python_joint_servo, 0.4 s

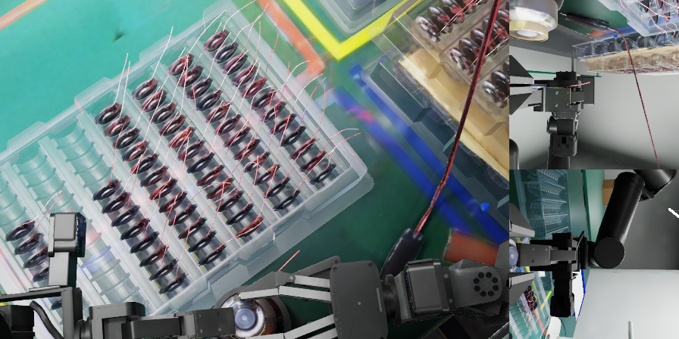R joints 31 -26 28 -103 -4 -26 24, 222 6 162, 50 87 -3, 87 -50 0, 36. L joints -30 32 -58 -75 60 70 -74, 240 37 146, -50 -87 0, 0 0 100, 3. Camera 187 32 884, 21 -15 -97, -60 -80 0
right.servo_j([0.545, -0.460, 0.495, -1.794, -0.070, -0.461, 0.426])
right.gripper.move(0.036)
left.servo_j([-0.528, 0.554, -1.007, -1.305, 1.045, 1.220, -1.288])
left.gripper.move(0.003)

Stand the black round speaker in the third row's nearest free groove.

right.servo_j([0.564, -0.474, 0.487, -1.858, -0.071, -0.421, 0.420])
right.gripper.move(0.037)
left.servo_j([-0.582, 0.580, -1.037, -1.318, 0.985, 1.202, -1.321])
left.gripper.move(0.000)
